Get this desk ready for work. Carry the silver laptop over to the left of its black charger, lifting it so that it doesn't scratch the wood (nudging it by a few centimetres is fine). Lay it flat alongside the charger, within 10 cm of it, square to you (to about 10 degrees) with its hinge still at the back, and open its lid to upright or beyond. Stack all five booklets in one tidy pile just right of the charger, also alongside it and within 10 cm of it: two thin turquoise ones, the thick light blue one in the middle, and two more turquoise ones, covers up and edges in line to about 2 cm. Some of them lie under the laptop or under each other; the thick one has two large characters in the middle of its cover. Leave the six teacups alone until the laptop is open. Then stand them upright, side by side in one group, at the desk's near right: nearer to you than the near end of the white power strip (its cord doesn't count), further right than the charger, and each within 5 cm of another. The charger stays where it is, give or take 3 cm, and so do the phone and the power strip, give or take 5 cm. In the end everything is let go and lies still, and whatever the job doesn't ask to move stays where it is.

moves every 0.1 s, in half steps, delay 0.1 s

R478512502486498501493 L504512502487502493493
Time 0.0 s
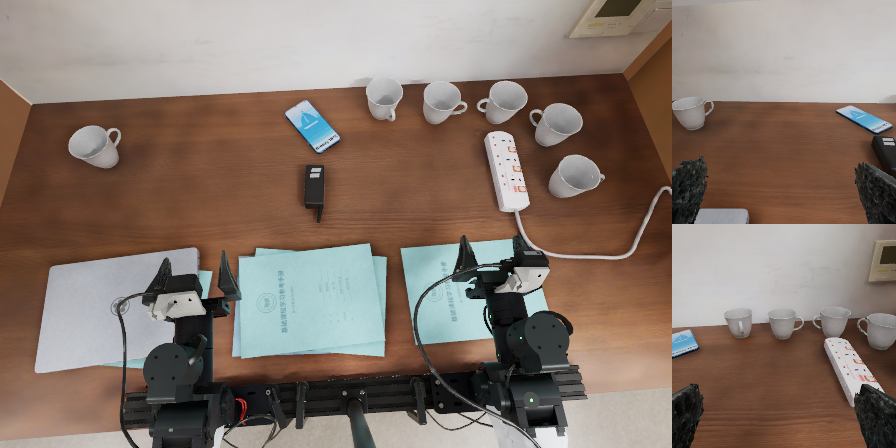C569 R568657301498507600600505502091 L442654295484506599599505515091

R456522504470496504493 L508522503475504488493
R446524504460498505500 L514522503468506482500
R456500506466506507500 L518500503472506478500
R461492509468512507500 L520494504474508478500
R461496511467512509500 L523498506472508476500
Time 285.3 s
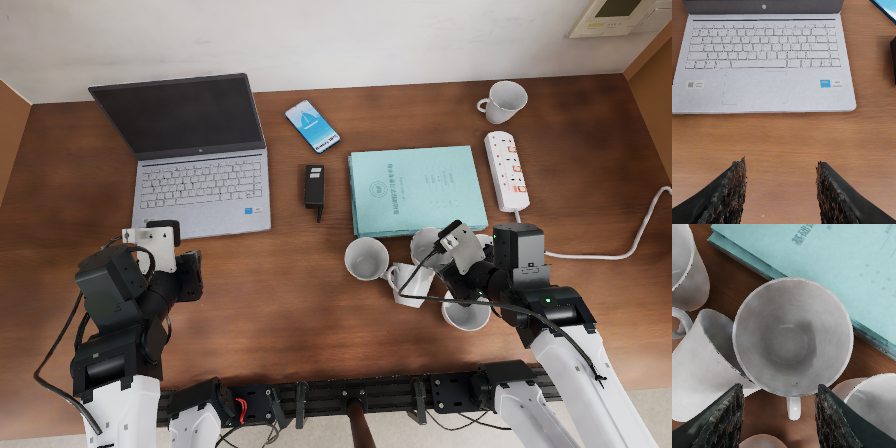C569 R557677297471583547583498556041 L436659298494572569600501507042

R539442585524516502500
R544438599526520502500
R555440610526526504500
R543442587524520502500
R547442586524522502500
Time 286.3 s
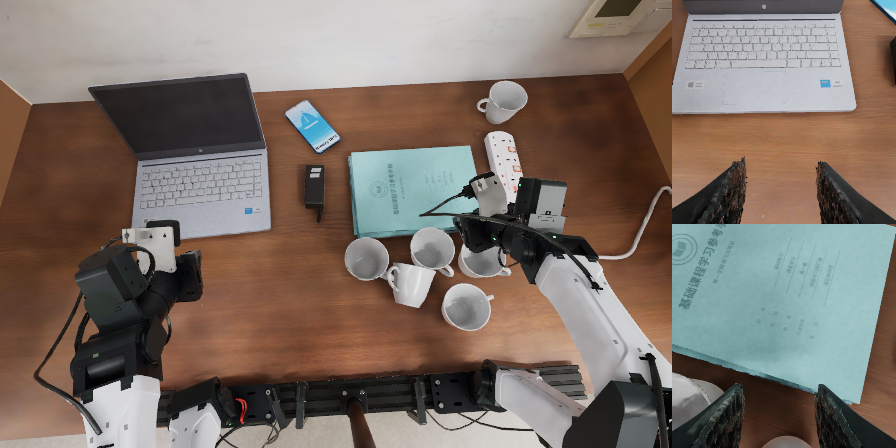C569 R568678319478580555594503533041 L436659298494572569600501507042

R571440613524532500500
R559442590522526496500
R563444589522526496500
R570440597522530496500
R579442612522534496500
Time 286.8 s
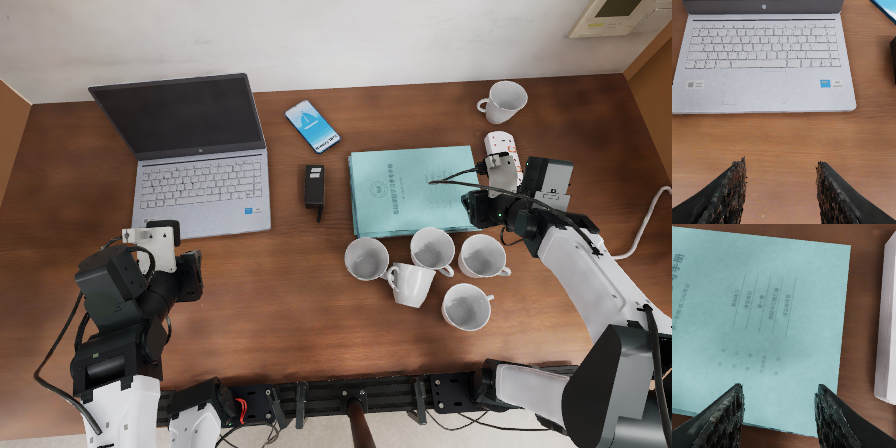C569 R575678332483578560598507519041 L436659298494572569600501507042

R567442589522528494500
R569444589522528494500
R574442596522530496500
R583444610522534496500
R571444587520528494500
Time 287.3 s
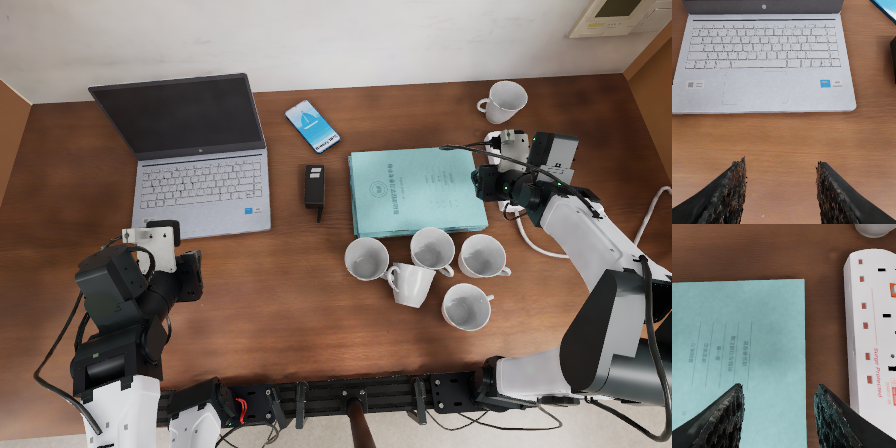C569 R582678346489577562599511504041 L436659298494572569600501507042

R571444587522530494500
R578444596522532494500
R587446607522536496500
R575448584520530494500
R575448582520530494500
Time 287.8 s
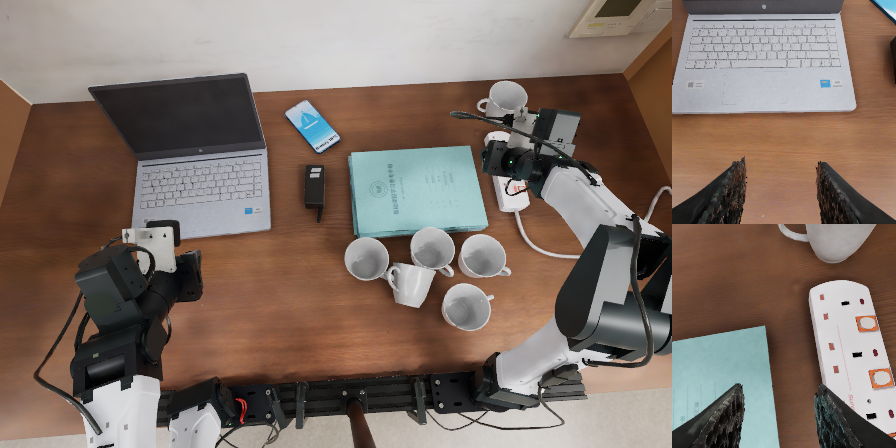C569 R589680358496577564598514488041 L436659298494572569600501507042

R580444592522532494500
R589448603520536494500
R579450578518530495500
R576450574518530495500
R576448574517530493500
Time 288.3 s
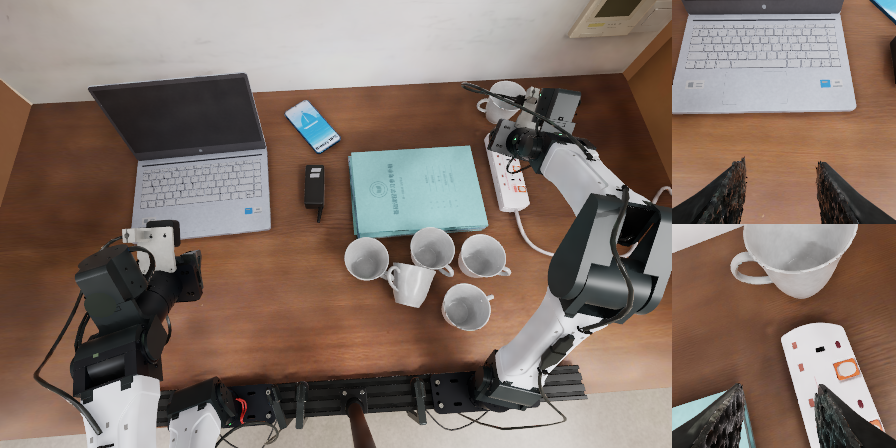C569 R596681371503576565595518474041 L436659298494572569600501507042

R577446578519528492500
R574450568517526493500
R569448557515524493500
R564446551517522491500
R560444547517518491500
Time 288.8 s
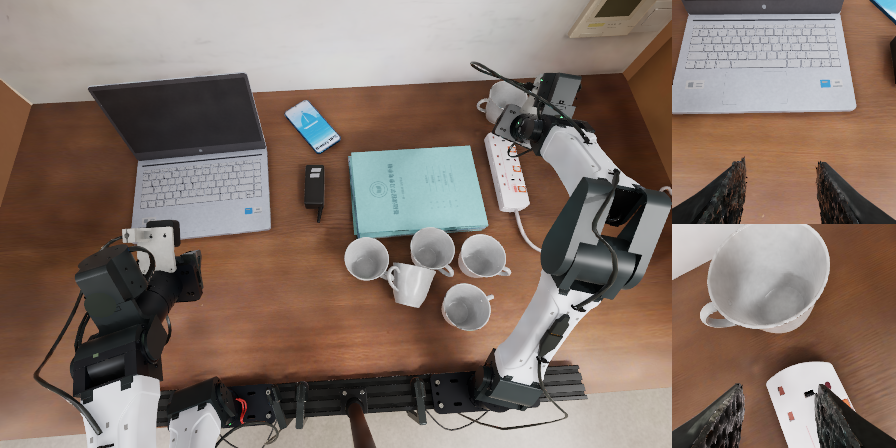C569 R601682380509576565591520464041 L436659298494572569600501507042

R558444544517516491500
R556446542515516489500
R555446540515516489500
R555446540515514489500
R553446540517514489500
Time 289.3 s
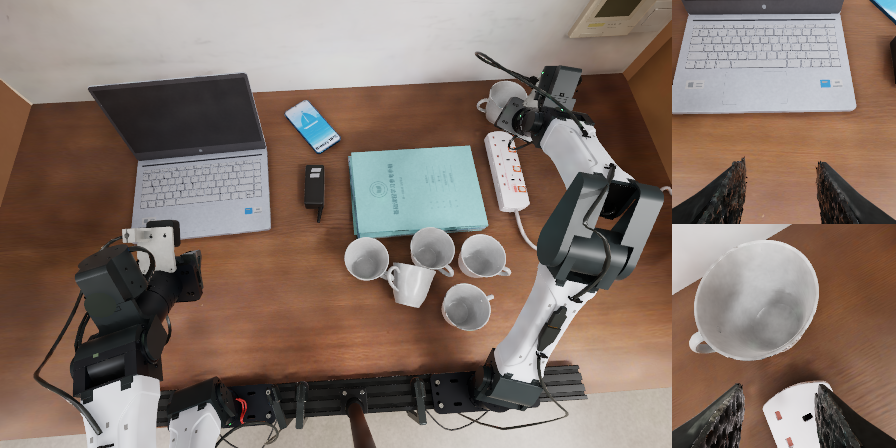C569 R603683384512576564589521459041 L436659298494572569600501507042

R551446534517512489500
R548446528515510489500
R546444526515510489500
R546442526515510487500
R546444524515508487500
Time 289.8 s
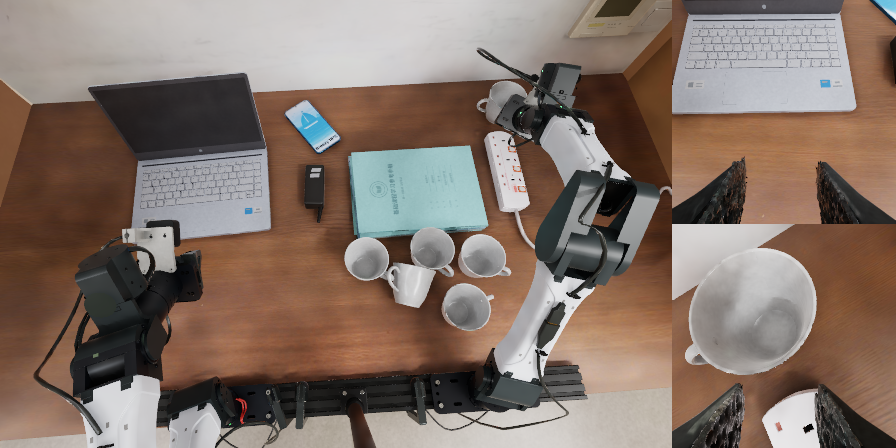C569 R604683385512576564588521458041 L436659298494572569600501507042

R546444524515508487500
R538454519513506489500
R525468514509504491500
R509482507506500496500
R500488504
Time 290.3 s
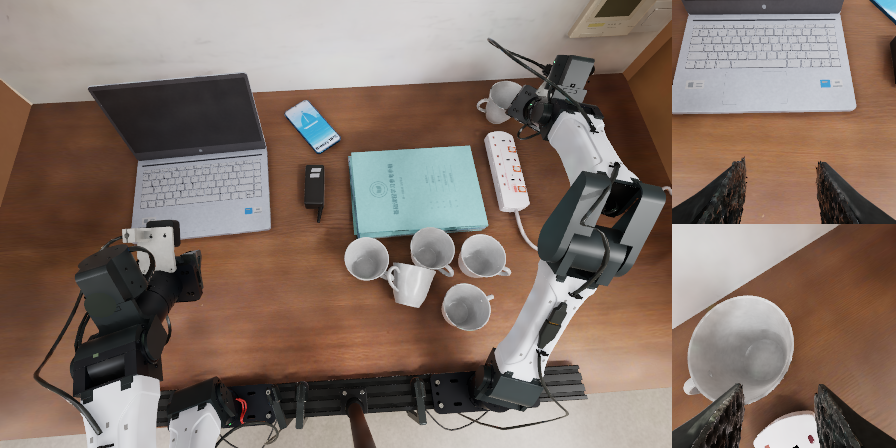C569 R610677388519571568587520455041 L436659298494572569600501507042

R498492502
R498494500
R498496500
R498496500
R498496498
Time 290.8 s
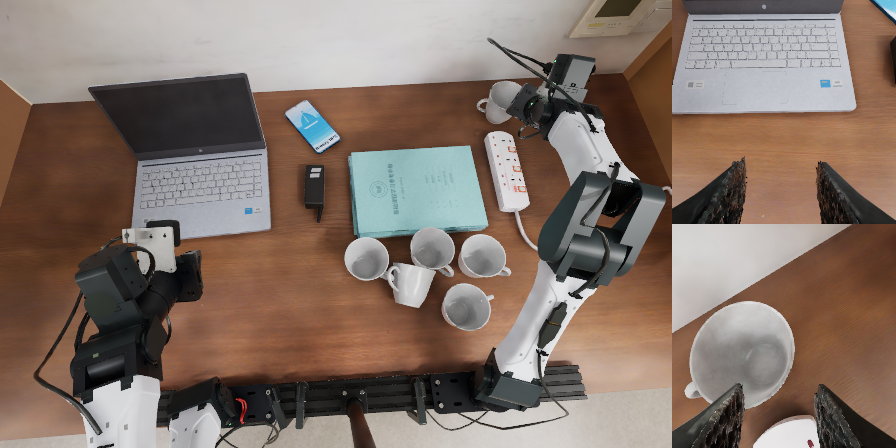C569 R610677389519570569588520456041 L436659298494572569600501507042

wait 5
R507518511
R514536521
R514540521
R512554523
R508554525
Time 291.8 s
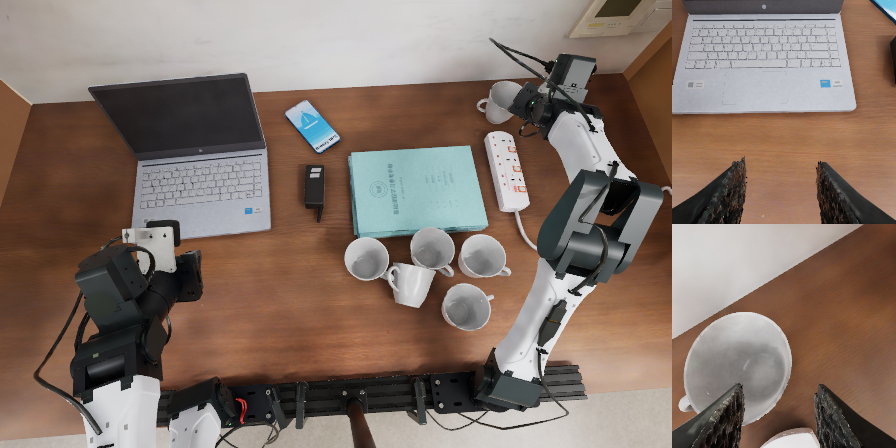C569 R612679391520569569587520456041 L436659298494572569600501507042

R508546529
R506540526
R506536522
R506534520
R505534518
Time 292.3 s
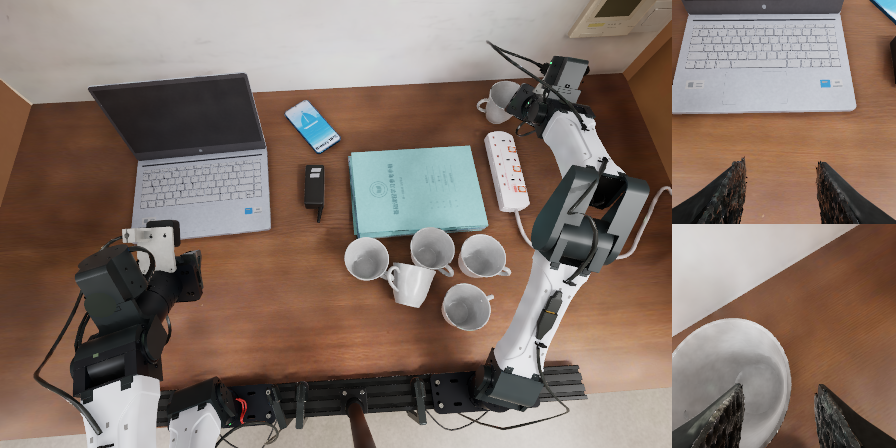C569 R613683395520569570588520456041 L436659298494572569600501507042

R503538516
R503540514494500502500
R503542510494500502500
R500536506494500502500
R500532504
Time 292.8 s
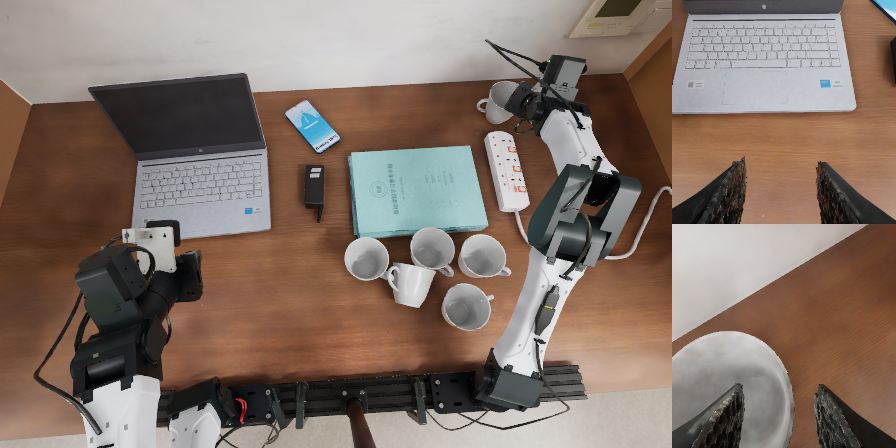C569 R614685398520569570588520456041 L436659298494572569600501507042

R500528504
R500526502
R500530500
R500530500
R500526500
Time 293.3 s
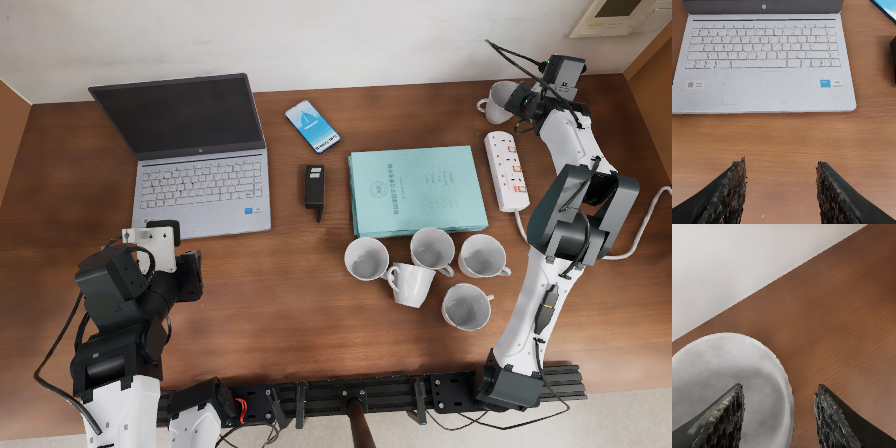C569 R614686398520569569588520456041 L436659298494572569600501507042

R500516500
R500514498
R500512496
R500512496
R500510498
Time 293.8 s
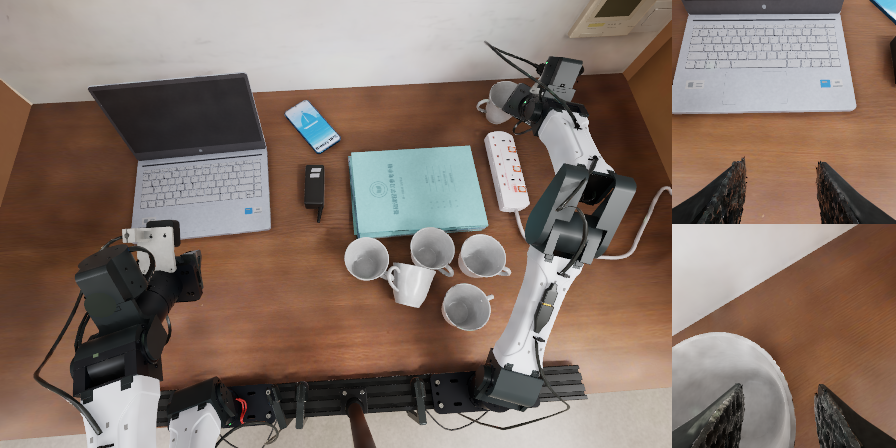C569 R614688398519570569588520456041 L436659298494572569600501507042

R500508498
R500504498
hold
hold
R500502498500500500464
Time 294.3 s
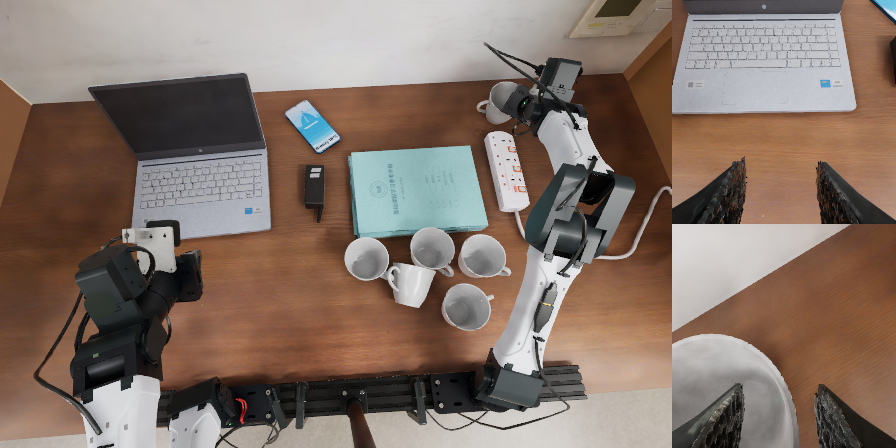C569 R614688398519570569588520456041 L436659298494572569600501507042

R500502500500500500464
R500502498500500500486
R502506496498502498492
R502506496498502498492
R502506496498502498492
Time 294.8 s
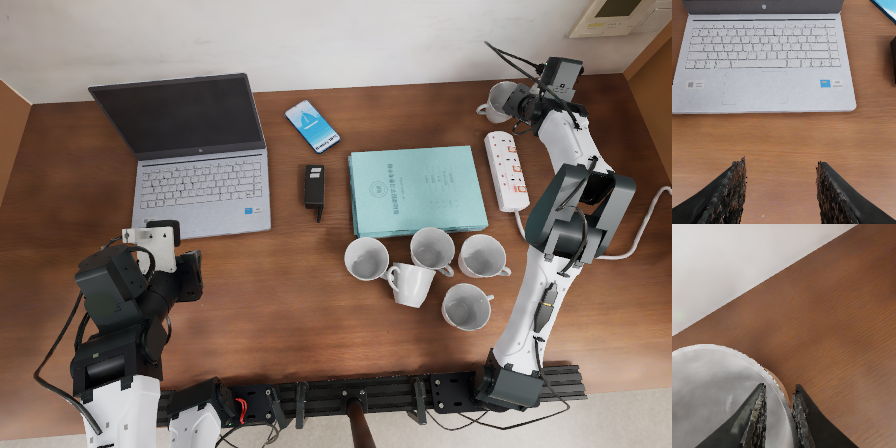C569 R613688399518570570588521457014 L436659298494572569600501507042

R502506496
R502506496
R502506496
R502506496
R502506496
R502506496
R502506496
R502506496
R501476490
R499446484
R496410474
R496374472502500496490
R495362460508496495490
R496348454515492493490
R499354468521492492490
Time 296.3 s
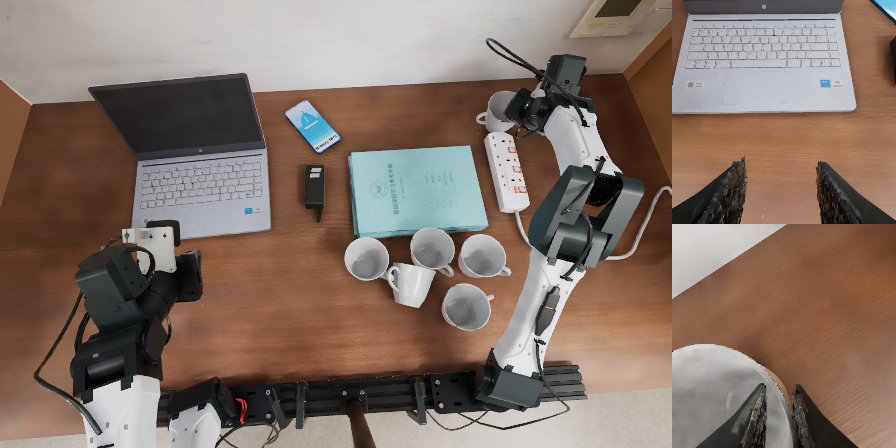C569 R611685389516578560587518454014 L436659298494572569600501507042

R499360464519490492490
R490384449516486495490
R482400429512484497490
R482400425514482497490
R486396451518484495490
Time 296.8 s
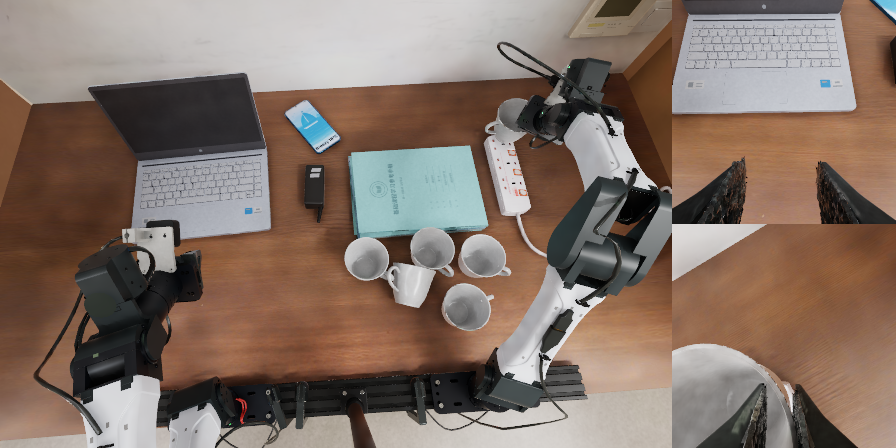C569 R611677375513580559589516458014 L436659298494572569600501507042

R486398451520484494490
R481406441518482495490
R478414426514480497490
R484414447516484497490
R484416445516482497490
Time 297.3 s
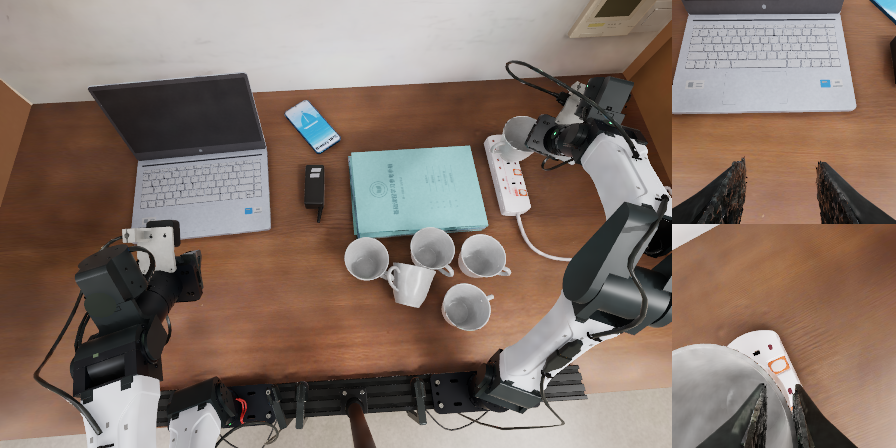C569 R610672361509580559592516464014 L436659298494572569600501507042

R479426436514482497490
R476432422512480497490
R479432441514482497490
R479434443514482495490
R479440436512480497490
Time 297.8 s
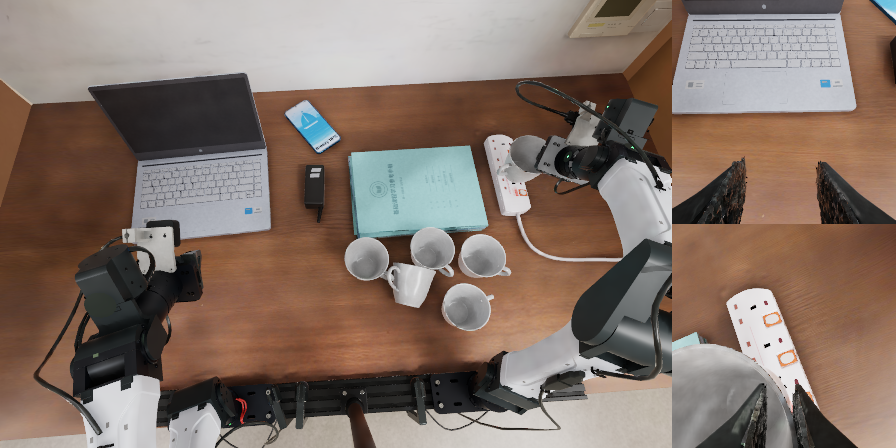C569 R608669347504581558594516470014 L436659298494572569600501507042

R475446420510480497490
R479444441514482497490
R477444444514480495490
R477450436512480497490
R476456422510478497490
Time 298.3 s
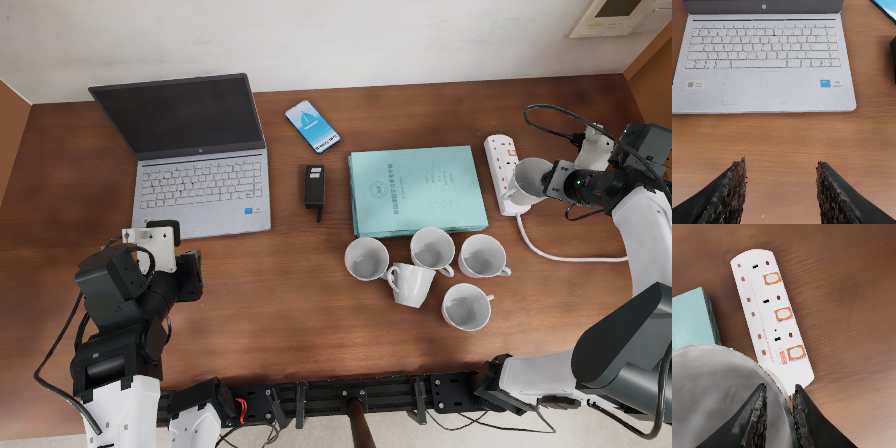C569 R606668331499584555596517477014 L436659298494572569600501507042

R479454443514482497490
R478456446514480497490
R473460438512478497490
R474464424510478497490
R478460446514480495490
